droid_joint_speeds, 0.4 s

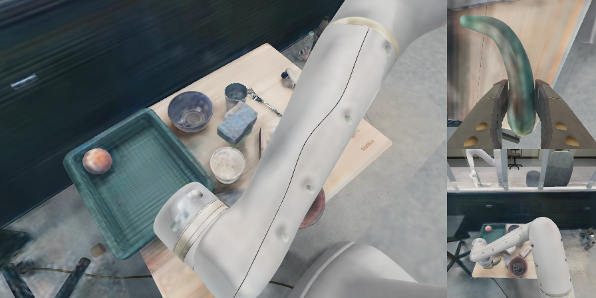R joints 13 49 75 97 -49 73 0, 388 229 80, -1 0 -100, -98 -18 1, 32. Camera 369 239 617, 34 -30 -89, -65 -76 0

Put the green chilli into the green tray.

[0.17, 0.02, -0.27, -0.76, 0.14, 0.30, -0.35, 1.00]
